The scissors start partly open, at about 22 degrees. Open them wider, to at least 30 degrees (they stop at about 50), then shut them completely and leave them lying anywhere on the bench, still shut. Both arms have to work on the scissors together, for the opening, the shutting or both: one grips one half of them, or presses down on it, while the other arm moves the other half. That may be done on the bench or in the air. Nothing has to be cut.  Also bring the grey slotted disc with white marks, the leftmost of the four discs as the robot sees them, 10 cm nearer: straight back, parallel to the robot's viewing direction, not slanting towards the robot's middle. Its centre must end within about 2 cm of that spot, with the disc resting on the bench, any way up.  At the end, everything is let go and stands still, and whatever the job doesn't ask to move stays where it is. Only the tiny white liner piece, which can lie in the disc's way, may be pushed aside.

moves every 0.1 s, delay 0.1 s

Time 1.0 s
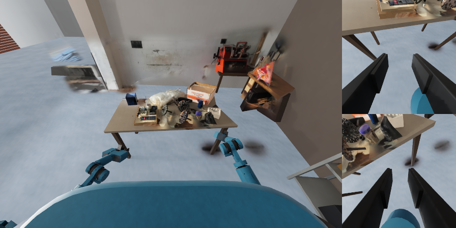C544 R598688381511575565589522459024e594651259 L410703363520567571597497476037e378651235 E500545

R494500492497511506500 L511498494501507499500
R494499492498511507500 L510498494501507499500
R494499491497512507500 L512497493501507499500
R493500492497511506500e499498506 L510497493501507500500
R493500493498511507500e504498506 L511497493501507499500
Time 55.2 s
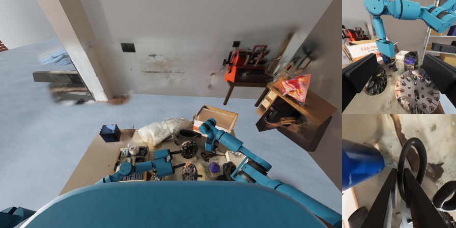C544 R577705361519598494452504412009e597630299 L516663325597505525525499403071e387654254 E500545

R506494496502509500491
R508492496502512499491
R508492496502511499491
R503490498501507500491
R500488499500503500491
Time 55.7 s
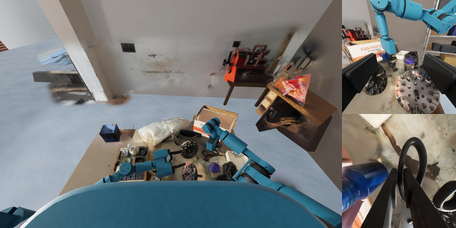C544 R580701359519598494437507423009e600632297 L516663325597505525525499403071e387654254 E500545

R499487499501502500491
R499488499
R498489499
R497488499500501500491
R496487498
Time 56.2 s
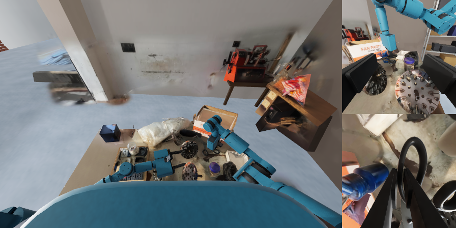C544 R580695357519598494434508425009e601632297 L516663325597505525525499403071e387654254 E500545

R496487498
R496489498
R495489498500501500491
R494489497
R493488497
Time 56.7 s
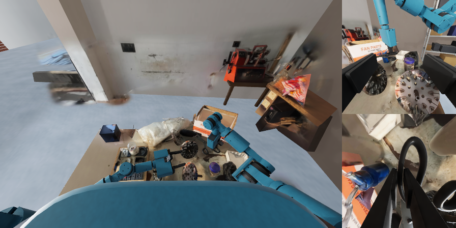C544 R578688356519598493433508426009e600632298 L516663325597505525525499403071e387654254 E500545

R493488497
R493489497
R494490497
R493490496
R491490495499501501491
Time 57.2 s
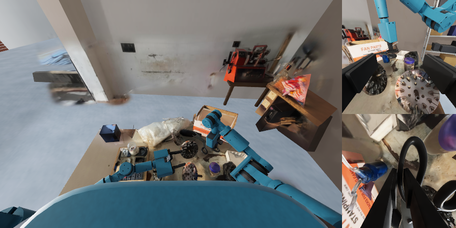C544 R575682354519598493433508426009e597631299 L516663325597505525525499403071e387654254 E500545

R490491495
R491491495
R491491495
R491491495
R491493495
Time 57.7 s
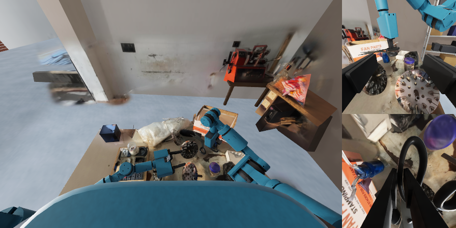C544 R570677351518598492433507427009e594630300 L516663325597505525525499403071e387654254 E500545

R490494494500501500491
R489494493
R488494493499500501491
R489494494
R489494494500501500491
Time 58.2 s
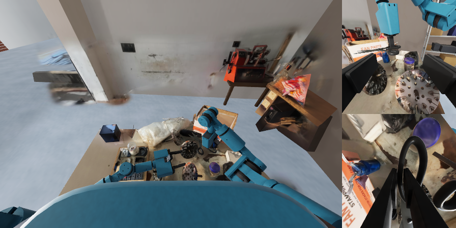C544 R565673348518598491432506427009e590630300 L516663325597505525525499403071e387654254 E500545

R489496493
R488497493499501501491e499498502
R488498493e500498503
R490497493
R488497492
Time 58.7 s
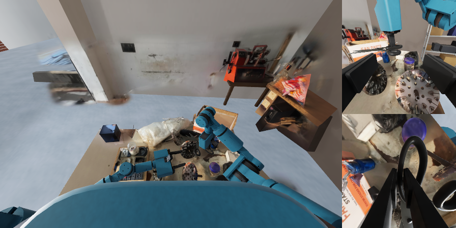C544 R559671344517598490430505429009e588630300 L516663325597505525525499403071e387654254 E500545

R488498493500501500491
R493499496
R494500496e503498503
R492500495499501500491e504498504
R493501495
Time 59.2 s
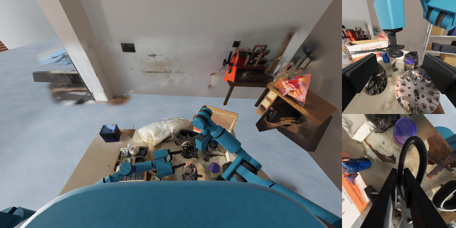C544 R554670341517598489429504429009e585630300 L516663325597505525525499403071e387654254 E500545

R493500495
R493500495
R493501496500501501491
R494501497e505498503
R495501496e506497505
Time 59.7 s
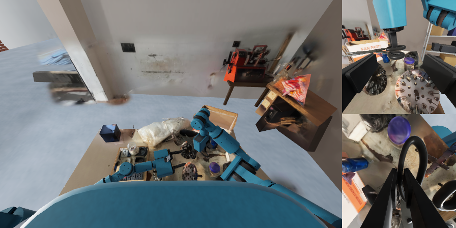C544 R550670339516598489428504430009e584629300 L516663325597505525525499403071e387654254 E500545

R498500498
R497500498
R497501498
R497501498
R497501498e505497504
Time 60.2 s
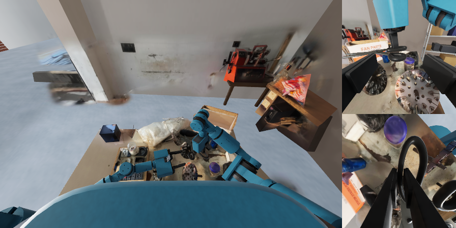C544 R549670338516598489428504430009e585629301 L516663325597505525525499403071e387654254 E500545

R497501498e506496505
R499500499500501500491
R498501499
R498501499
R498501499
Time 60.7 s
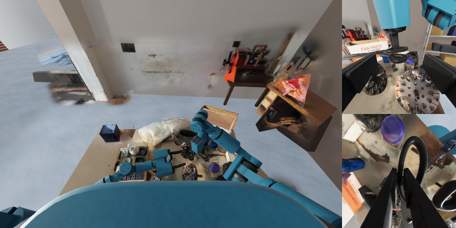C544 R548670337516598488428504431009e586628302 L516663325597505525525499403071e387654254 E500545

R498501499e505497505
R498500498e506496506
R500500499
R498501499
R498501499
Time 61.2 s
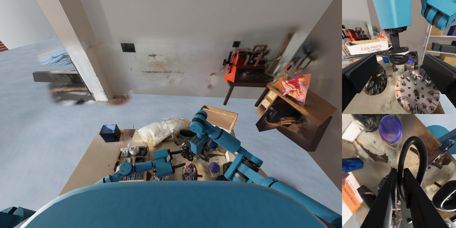C544 R546670336516598488428503431009e587627303 L516663325597505525525499403071e387654254 E500545

R498501499
R498501499
R498501499e505496505
Re505496505
hold
hold
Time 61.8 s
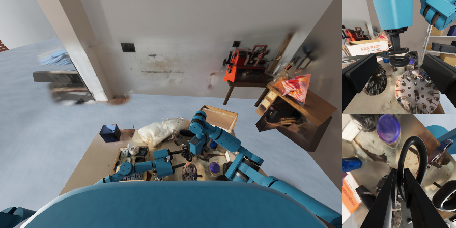C544 R545671335516598488428503431009e588626304 L516663325597505525525499403071e387654254 E500545

hold
hold
hold
L505503502
L509506504
L510506504501500499500
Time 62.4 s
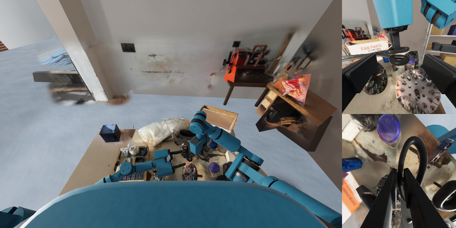C544 R545671335516598488428503431009e588626303 L516664325597505525525500403071e388654255 E500545

L509505504
L508504504
L507504503
L505503502
L505503501
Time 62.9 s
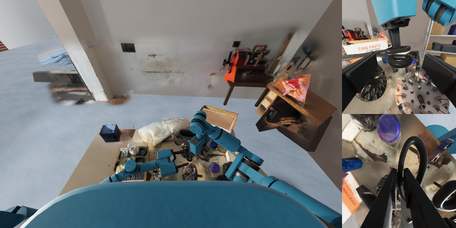C544 R545671335516598488428503431009e588626304 L521667326597504525525500403071e394655255 E500545

L506503502
L505503502
L505502502
L505502501
L504502501
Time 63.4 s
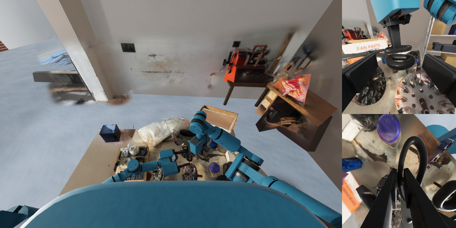C544 R545671335516598488428503431009e588626304 L524668327597504525525500403071e397655256 E500545

L503502501
L503502501
L503502501
L502501501
L502501501
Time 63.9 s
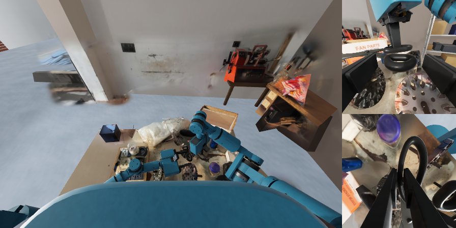C544 R545671335516598488428503431009e588626304 L525669328597504525525500403071e399655256 E500545

L502501501
L502501501
L502501501
L502500501
L503500500
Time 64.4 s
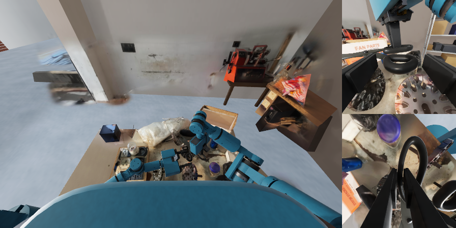C544 R545671335516598488428503431009e588626304 L526669328597504525525500403071e400655257 E500545

L503501500
L502501501
L502501501
L502501501
L502501501
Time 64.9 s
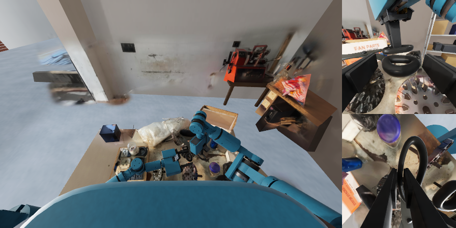C544 R545671335516598488428503431009e588626304 L527669328597504525525500403071e401655257 E500545

hold
hold
hold
hold
L501500500500501500478
L502500499500501500478
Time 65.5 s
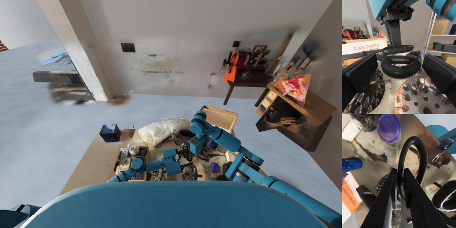C544 R545671335516598488428503431009e588626304 L528669328597504524524500403066e401655257 E500545

L501500500500500500489
L500500500500500500495
L500501500500500500495
L500501500500500500495
R501500502500498500491 L500501500500500500505
R502500503500495500491
R503501504500494500491
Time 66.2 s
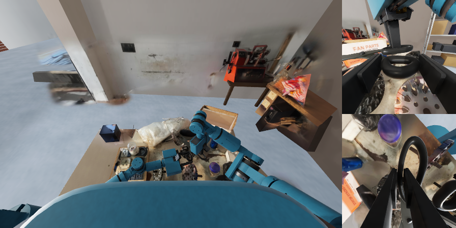C544 R546670336516598489429503430009e588626304 L528669328597504524524500403055e402655258 E500545

R502501503500496500491
R501500502500497500491
R501500502500496500491
R502501503500495500491e507495506
R502501503500496500491e507494506
